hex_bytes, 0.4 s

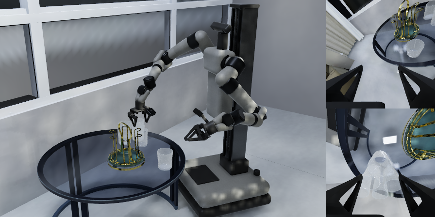R -131 759 1838, -1 100 0, -71 0 -71, 90. L 115 659 1410, -88 47 0, 24 44 86, 89. Camera 901, 0 34 94, 100 0 0

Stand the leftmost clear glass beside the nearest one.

7DD7F3A048067FF80A000800800800800800800018
